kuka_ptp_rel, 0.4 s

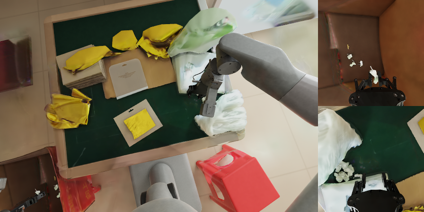R joints 97 55 -116 -84 4 -45 68, 407 -266 94, -14 16 -98, 32 94 11, 41. L joints -27 107 86 -93 -90 25 -19, 143 561 -24, 14 -10 -99, 11 -99 11, 14. Camera 284 -70 703, 19 -4 -98, -24 -97 -1

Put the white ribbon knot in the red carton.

R: PTP_REL {A1 -3.07, A2 2.52, A3 -0.70, A4 -2.50, A5 -19.85, A6 -0.79, A7 -9.40}
R: GRIP(42.0)
L: PTP_REL {A1 1.65, A2 -8.43, A3 3.26, A4 5.17, A5 -0.48, A6 -4.43, A7 7.95}
L: GRIP(0.0)
